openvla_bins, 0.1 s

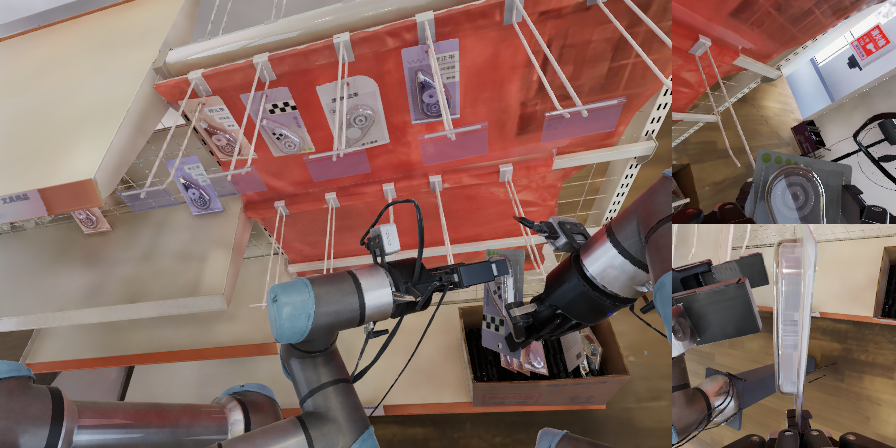R 253 164 557, -26 66 71, 96 8 28, 3. L 223 68 591, 94 -13 32, 30 -20 -93, 69. Camera 1478, -26 -58 -78

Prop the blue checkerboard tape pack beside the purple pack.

128 128 128 128 128 128 1 129 128 128 128 128 128 203
